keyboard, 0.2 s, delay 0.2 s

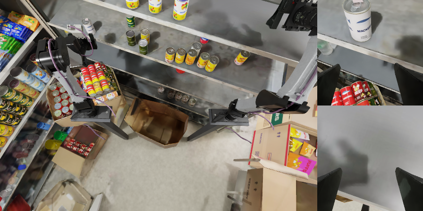R 485 459 509, 4 53 85, 100 1 -5, 87. L -440 807 722, -1 19 98, 100 1 1, 87. Camera 881, 2 95 33, 100 -2 0

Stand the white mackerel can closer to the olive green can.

L> a1 f1 w7
